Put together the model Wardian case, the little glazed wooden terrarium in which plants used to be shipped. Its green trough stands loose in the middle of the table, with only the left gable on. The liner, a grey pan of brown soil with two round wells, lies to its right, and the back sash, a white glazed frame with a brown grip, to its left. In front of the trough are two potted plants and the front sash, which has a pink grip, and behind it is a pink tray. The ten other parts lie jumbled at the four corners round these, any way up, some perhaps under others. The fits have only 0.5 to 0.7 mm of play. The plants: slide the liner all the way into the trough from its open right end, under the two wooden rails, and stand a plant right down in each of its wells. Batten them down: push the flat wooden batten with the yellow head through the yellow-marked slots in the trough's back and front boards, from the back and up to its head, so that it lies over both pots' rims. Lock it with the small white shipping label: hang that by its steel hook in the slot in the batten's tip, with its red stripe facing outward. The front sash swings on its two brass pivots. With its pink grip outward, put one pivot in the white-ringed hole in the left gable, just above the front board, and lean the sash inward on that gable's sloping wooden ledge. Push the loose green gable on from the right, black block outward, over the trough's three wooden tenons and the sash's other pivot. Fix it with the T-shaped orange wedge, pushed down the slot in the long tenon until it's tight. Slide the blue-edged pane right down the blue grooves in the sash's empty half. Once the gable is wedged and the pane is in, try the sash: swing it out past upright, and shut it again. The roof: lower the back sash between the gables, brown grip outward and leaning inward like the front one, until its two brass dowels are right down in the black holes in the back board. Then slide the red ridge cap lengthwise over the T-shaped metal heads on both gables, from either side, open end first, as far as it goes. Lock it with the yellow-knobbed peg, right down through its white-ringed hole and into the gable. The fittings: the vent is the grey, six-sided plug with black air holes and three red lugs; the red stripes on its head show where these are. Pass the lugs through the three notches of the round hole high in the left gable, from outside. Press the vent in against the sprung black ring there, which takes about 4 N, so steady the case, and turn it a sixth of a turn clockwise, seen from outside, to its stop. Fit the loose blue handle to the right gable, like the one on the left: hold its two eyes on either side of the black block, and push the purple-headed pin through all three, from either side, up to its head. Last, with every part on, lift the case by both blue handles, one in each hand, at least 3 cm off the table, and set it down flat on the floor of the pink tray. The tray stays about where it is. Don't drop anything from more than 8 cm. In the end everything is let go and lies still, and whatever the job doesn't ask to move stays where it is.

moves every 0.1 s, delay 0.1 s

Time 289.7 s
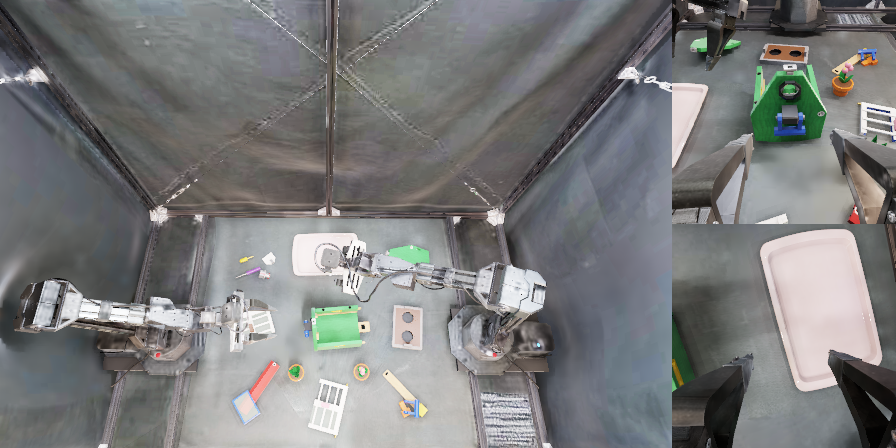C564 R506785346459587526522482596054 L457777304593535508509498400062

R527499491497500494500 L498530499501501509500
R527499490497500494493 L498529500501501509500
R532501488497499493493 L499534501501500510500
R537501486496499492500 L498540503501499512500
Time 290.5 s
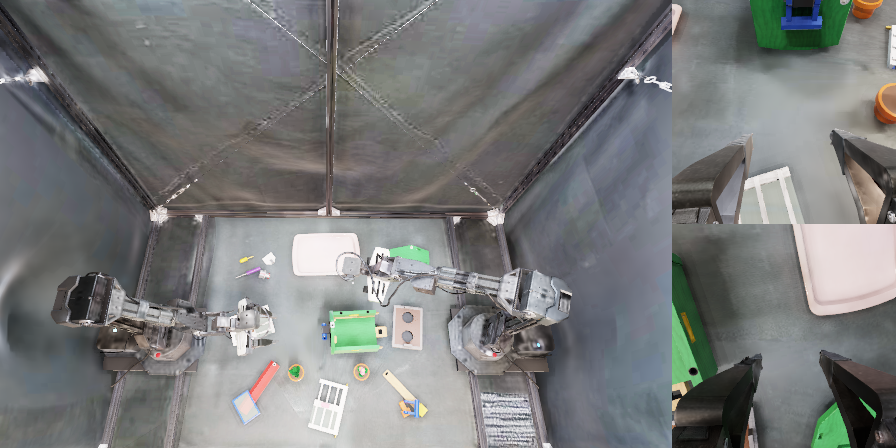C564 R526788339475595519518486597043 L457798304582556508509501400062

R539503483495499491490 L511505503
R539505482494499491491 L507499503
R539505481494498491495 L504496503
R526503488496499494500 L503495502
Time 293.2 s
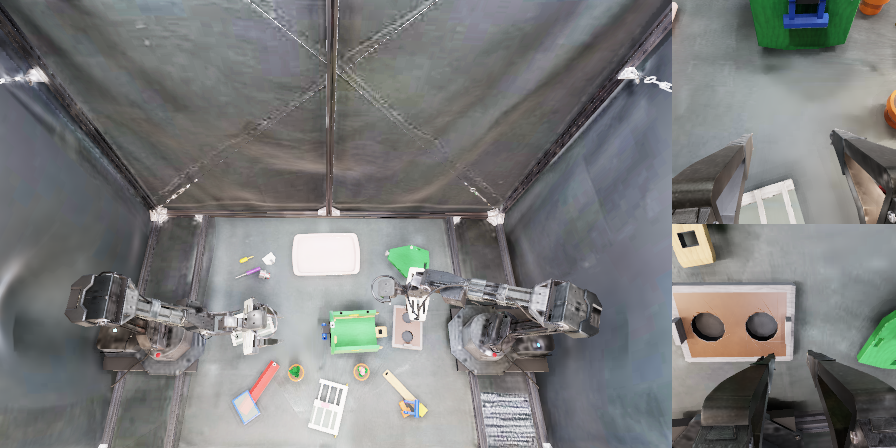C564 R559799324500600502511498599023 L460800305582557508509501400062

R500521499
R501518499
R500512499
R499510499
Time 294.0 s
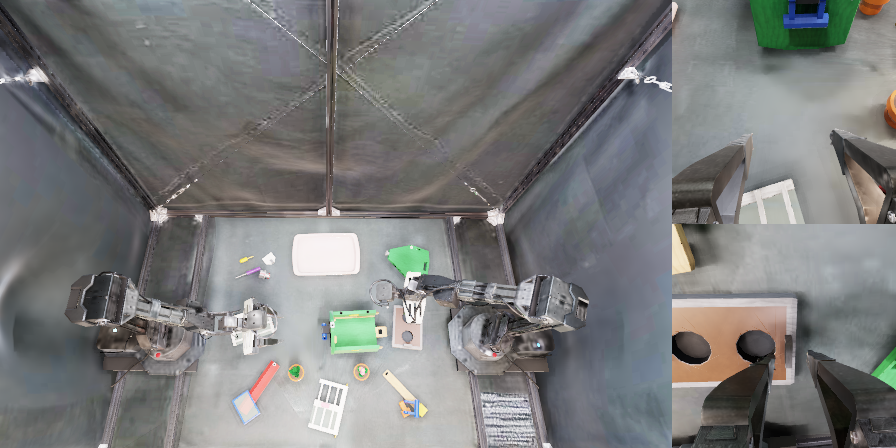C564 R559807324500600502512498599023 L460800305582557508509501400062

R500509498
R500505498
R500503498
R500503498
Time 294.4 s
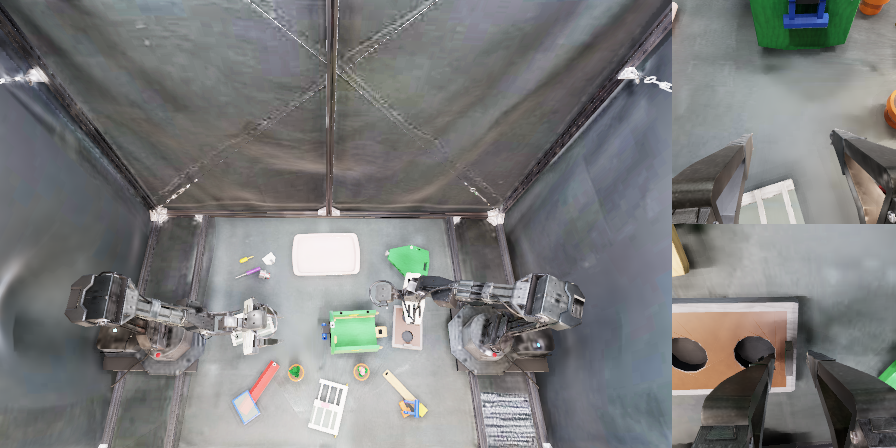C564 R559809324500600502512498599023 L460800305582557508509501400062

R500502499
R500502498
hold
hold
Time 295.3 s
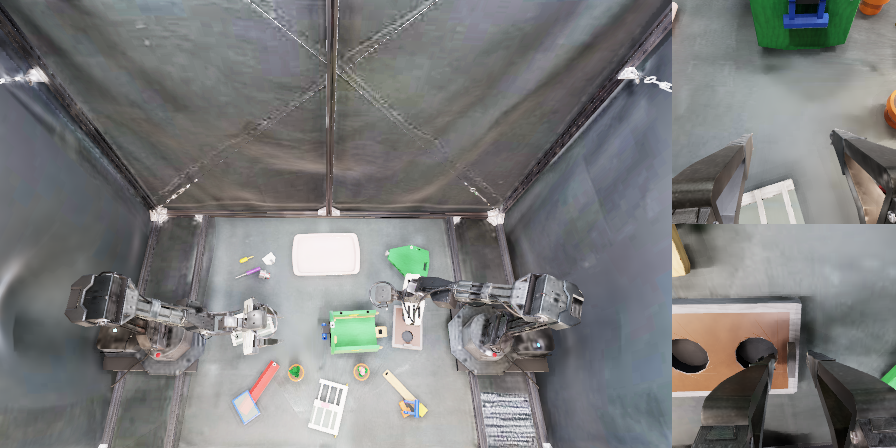C564 R559810324501600502512498599017 L460800305582557508509501400062

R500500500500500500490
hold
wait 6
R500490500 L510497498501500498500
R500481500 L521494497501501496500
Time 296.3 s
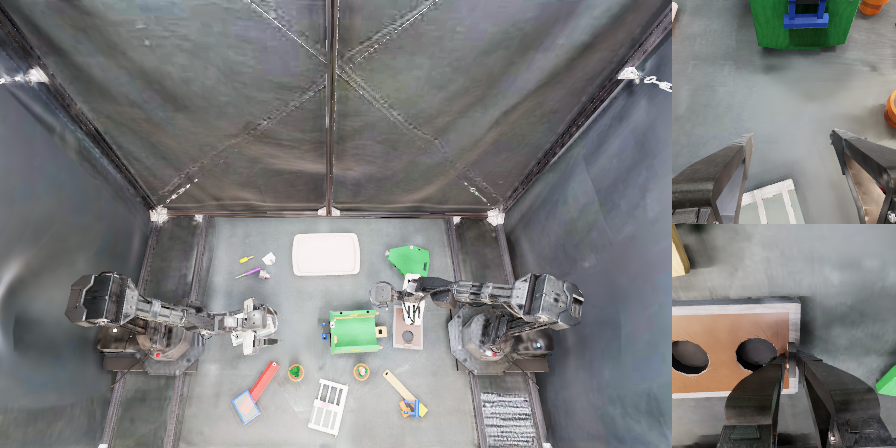C564 R559810323501600502511498599006 L460800306582557509510502400062

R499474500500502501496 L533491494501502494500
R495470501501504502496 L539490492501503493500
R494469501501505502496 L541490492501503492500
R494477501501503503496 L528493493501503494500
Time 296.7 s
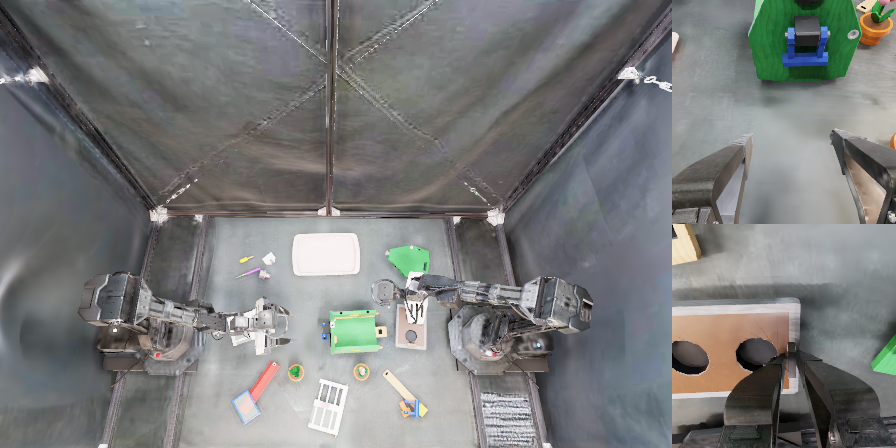C564 R560802323503600502515498599005 L473797305586550508509502400062

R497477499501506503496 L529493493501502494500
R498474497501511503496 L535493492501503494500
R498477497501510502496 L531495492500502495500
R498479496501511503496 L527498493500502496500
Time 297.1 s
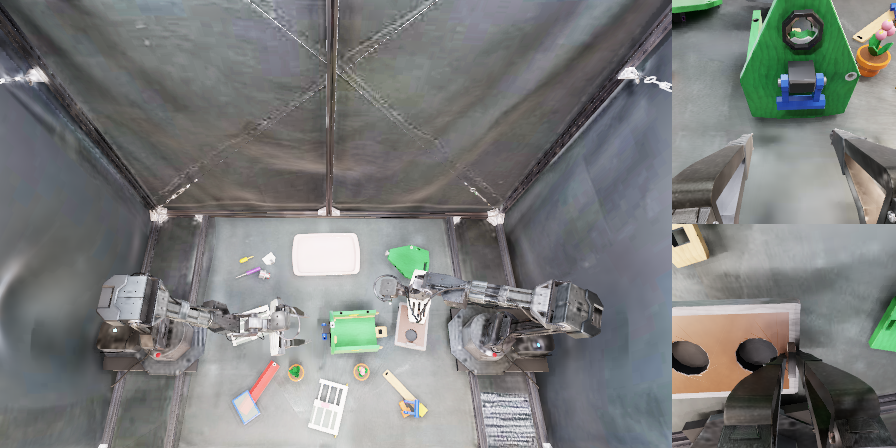C564 R561796322503600502524498597005 L481796304589545508508502400062

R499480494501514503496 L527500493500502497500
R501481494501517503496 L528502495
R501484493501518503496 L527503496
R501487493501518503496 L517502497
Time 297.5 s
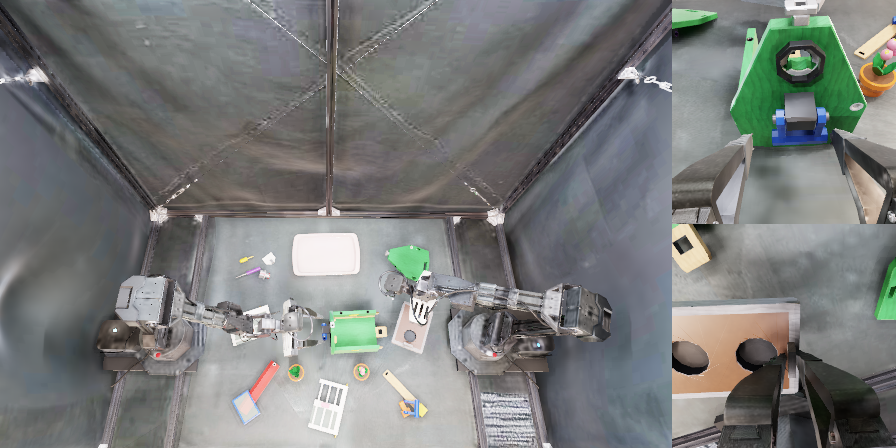C564 R563791319502600502545498590005 L492797304590542507506503400062

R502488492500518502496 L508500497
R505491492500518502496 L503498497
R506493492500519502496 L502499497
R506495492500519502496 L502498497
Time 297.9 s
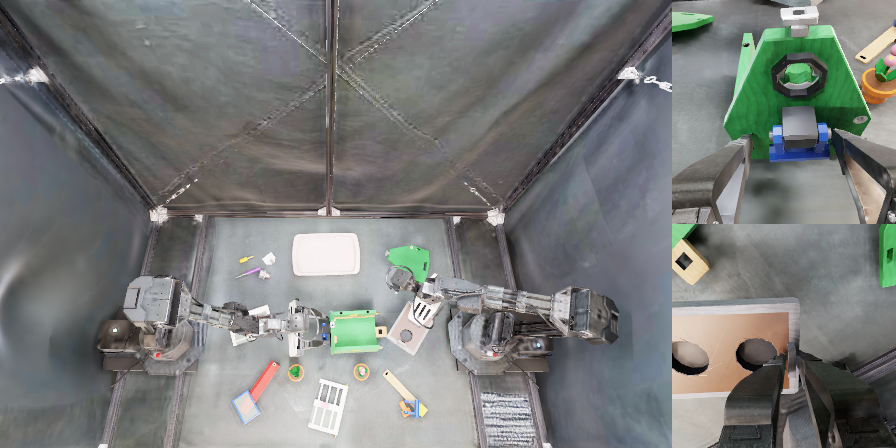C564 R565789317501600501562498578005 L493797304590542507506503400062

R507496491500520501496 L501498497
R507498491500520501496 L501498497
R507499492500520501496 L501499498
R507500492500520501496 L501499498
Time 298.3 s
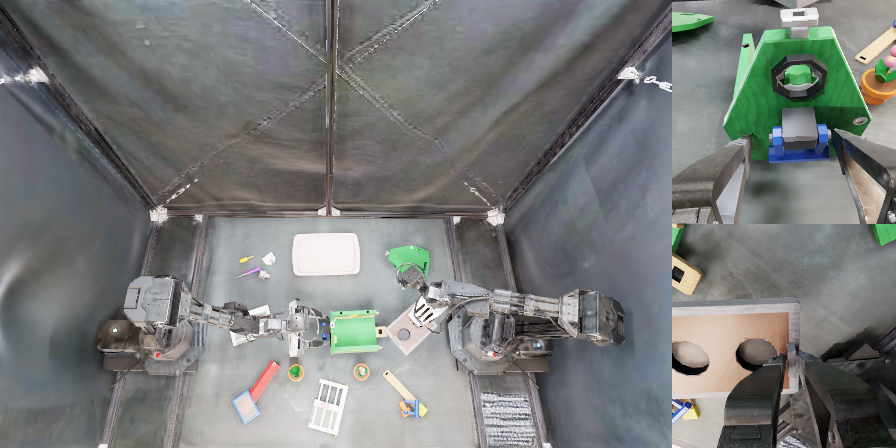C564 R567788314501600501581499559005 L494797304590542507506502400062

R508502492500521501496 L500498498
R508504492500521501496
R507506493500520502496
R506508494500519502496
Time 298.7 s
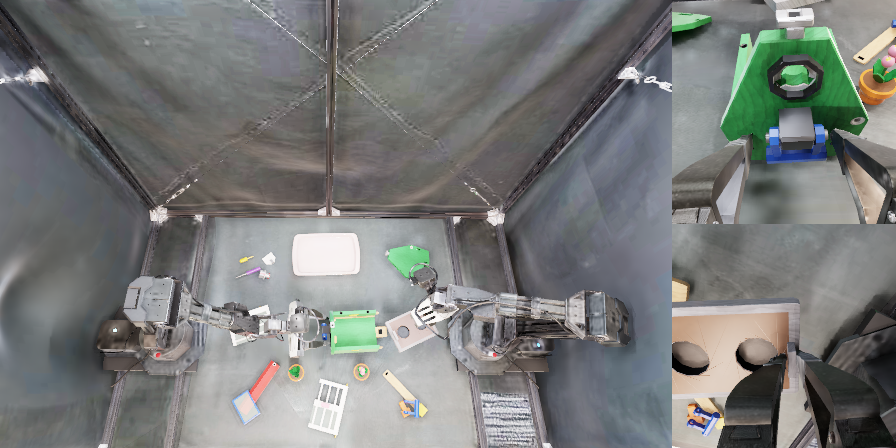C564 R571790311500600500594500535005 L494797303590542506506502400062

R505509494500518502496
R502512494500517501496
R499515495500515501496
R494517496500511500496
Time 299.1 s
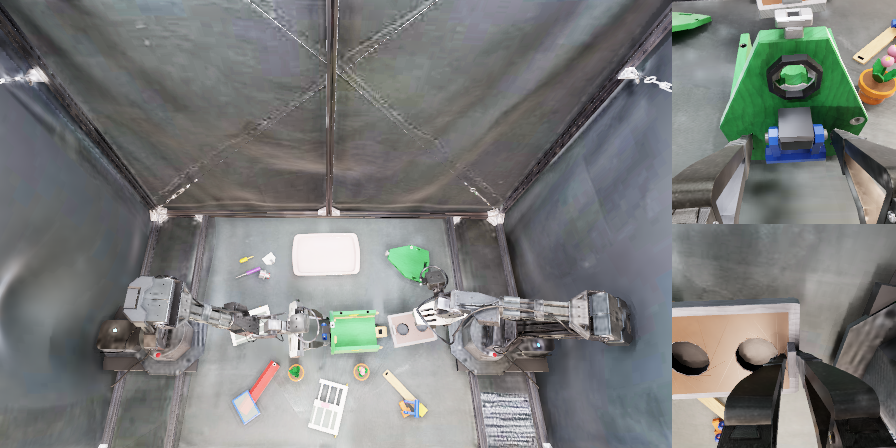C564 R572793309499600500599501512005 L494797303590542506506502400062

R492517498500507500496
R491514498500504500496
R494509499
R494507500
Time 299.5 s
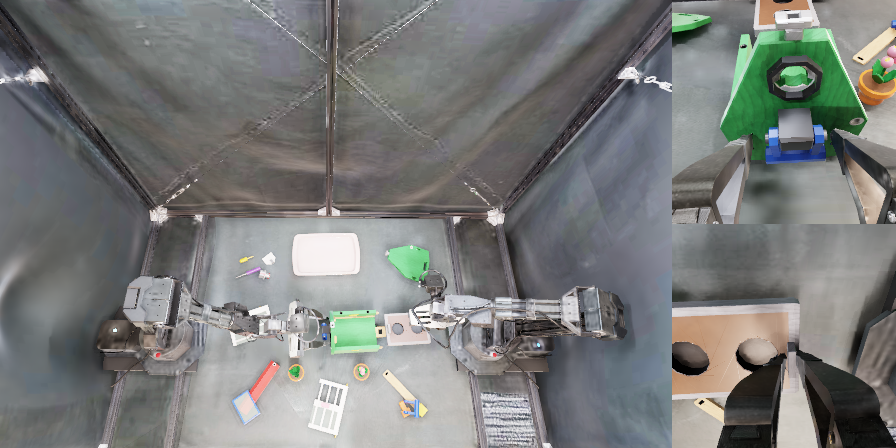C564 R570799308499600499600501503005 L494797303590542506506502400062

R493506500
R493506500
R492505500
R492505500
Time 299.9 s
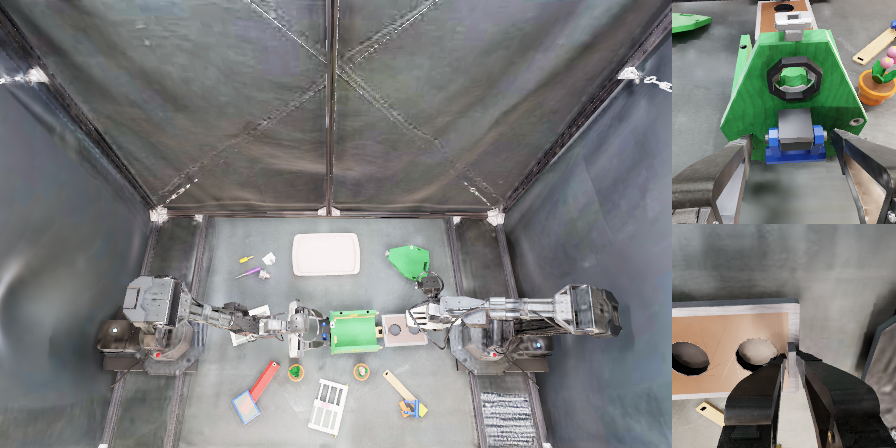C564 R568802307499600499600501502005 L494797303590542506506502400062

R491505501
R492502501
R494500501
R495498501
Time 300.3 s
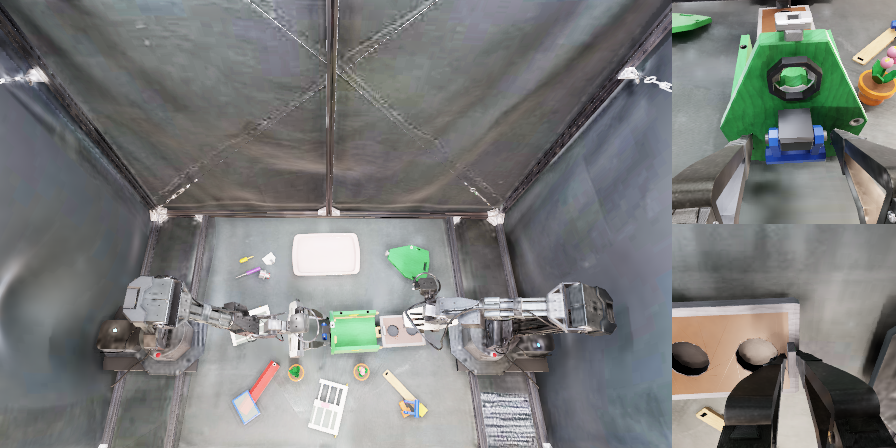C564 R567803307500600499600500502005 L494797303590542506506502400062

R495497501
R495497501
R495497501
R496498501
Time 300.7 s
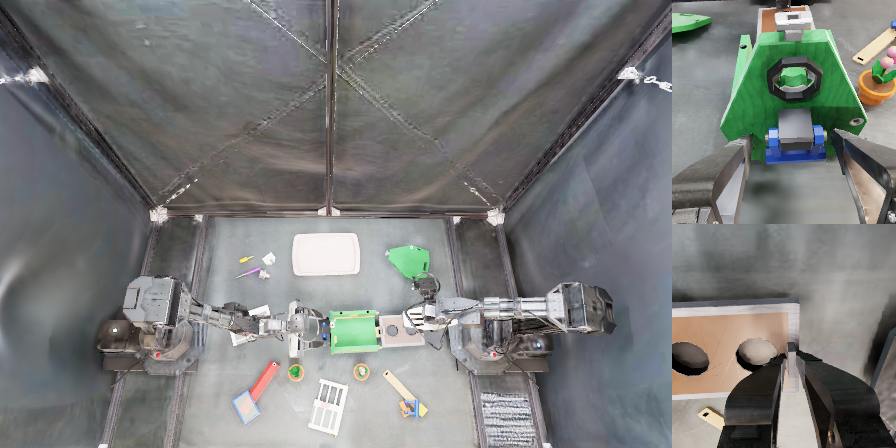C564 R566803307499600499600501502005 L494797303590542506506502400062

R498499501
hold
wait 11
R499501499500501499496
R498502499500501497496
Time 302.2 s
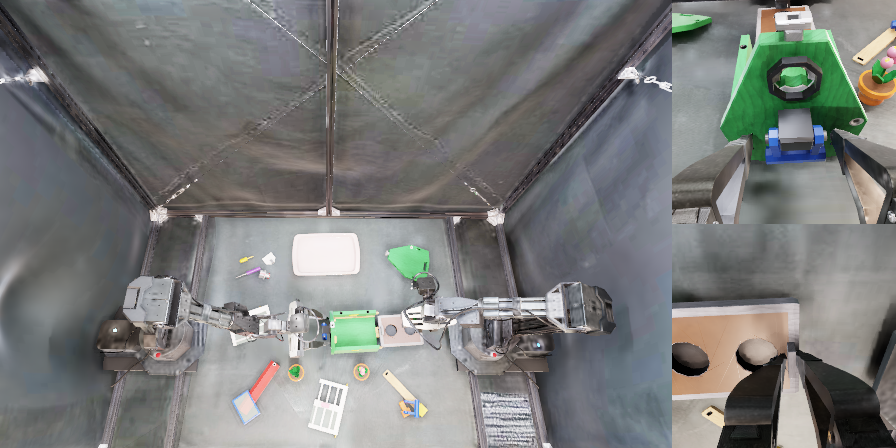C564 R566803308499600500600501502005 L494797303590542506506502400062

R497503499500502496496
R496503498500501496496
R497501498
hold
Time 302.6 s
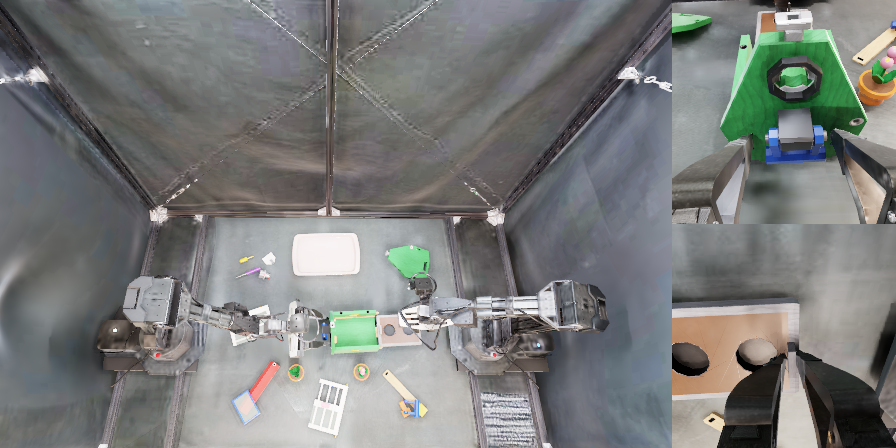C564 R565804308503600500600497500005 L494797303590542506506502400062

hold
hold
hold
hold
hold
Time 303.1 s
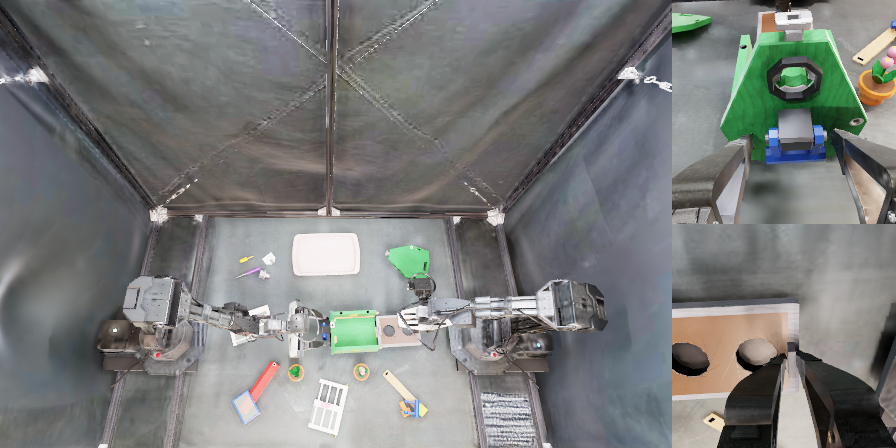C564 R565804307504600500600496501005 L494797303590542506506502400062

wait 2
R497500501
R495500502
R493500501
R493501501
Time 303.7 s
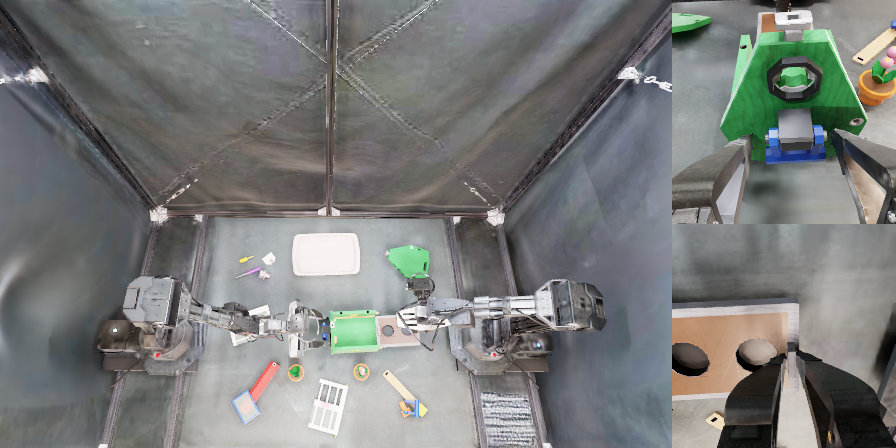C564 R563804307504600500600496501005 L494797303590542506506502400062

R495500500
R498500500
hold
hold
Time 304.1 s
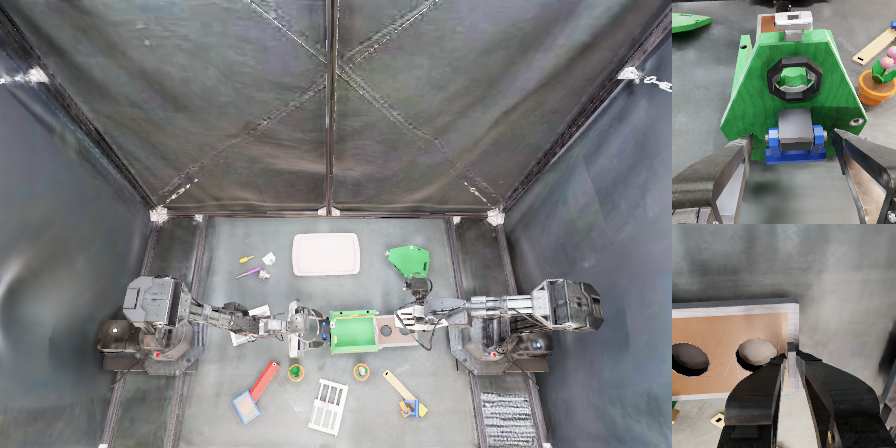C564 R562804307504600500600496501005 L494797303590542506506502400062

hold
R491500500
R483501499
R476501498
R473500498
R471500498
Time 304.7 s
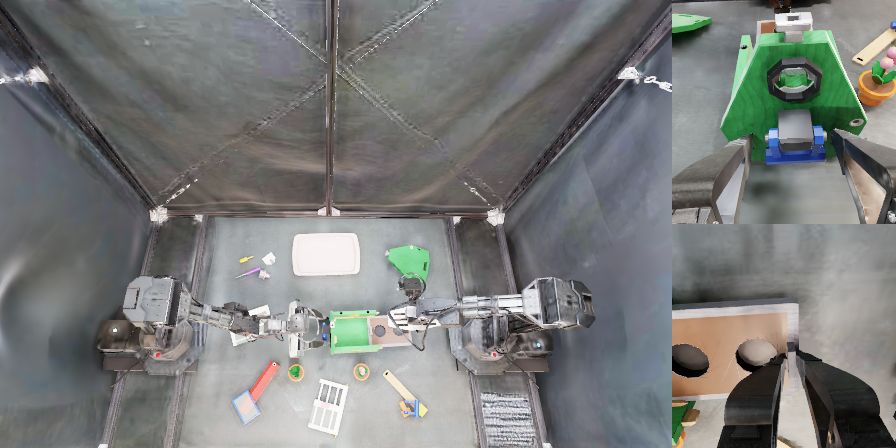C564 R557804307504600500600496500005 L494797303591542506506502400062

R469500498
R462499497500499503496
R457498497500499505496 L501502500
R461498496500499504496 L501502500
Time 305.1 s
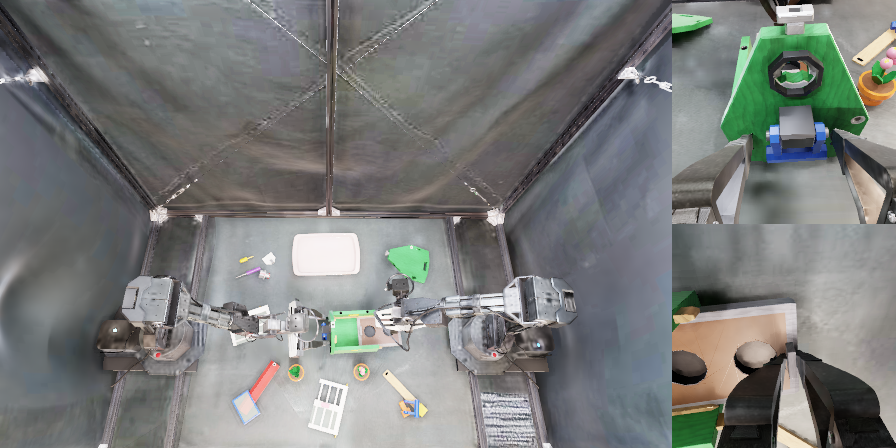C564 R549805307507600499600493499005 L493797303591542506506502400062

R466498497500499503496 L502501499
R475498497500498503496 L502501499
R481498498
R483498498
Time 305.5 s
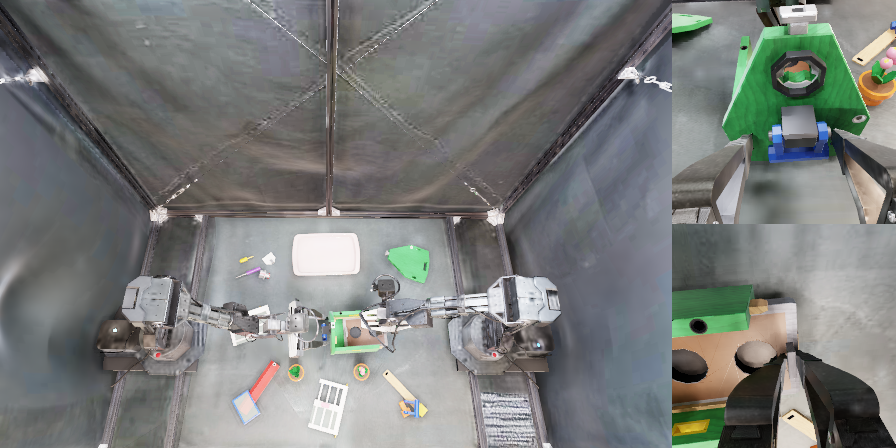C564 R538805306505600499600495499005 L493797303590542506506502400062

R484499498
R486499499
R488499498
R491499498 L501498500
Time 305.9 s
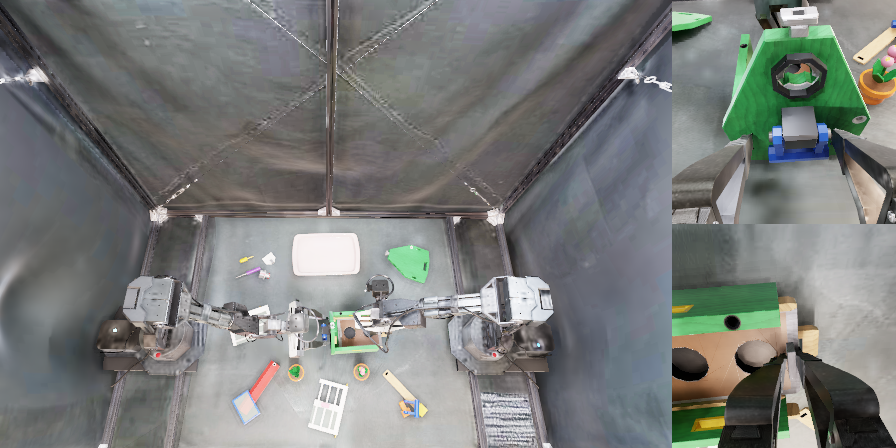C564 R535804306505600499600495499005 L493797303590542506506502400062

R491499499
R490499499
R489499499
R492500499
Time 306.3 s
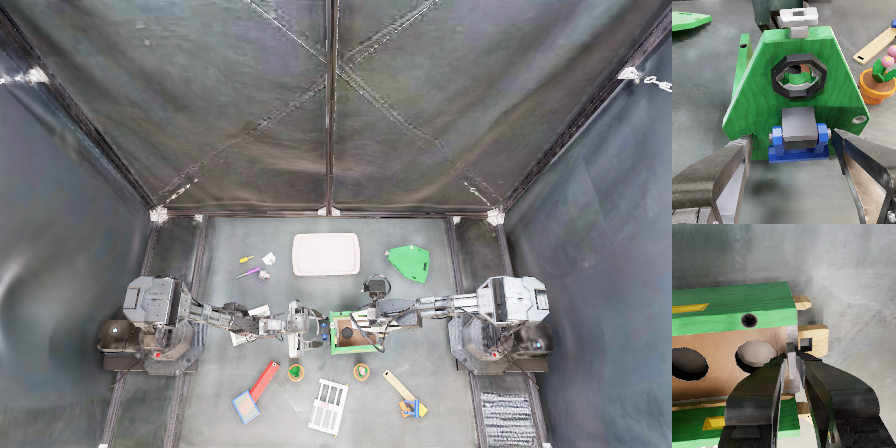C564 R532804306505600499600495499005 L493797303590542506506502400062

R496500499
R497500499
R497499499
R497499499
R497499499
R497500499
R497500499
R497499499
R497499499
R497499499
R497499499
R497499499
R498500499
R497500499
R497500499
R498499499
R498500499
R497499499
R498500499
R498500499
R489499500 L492500501
R480499501 L483500501
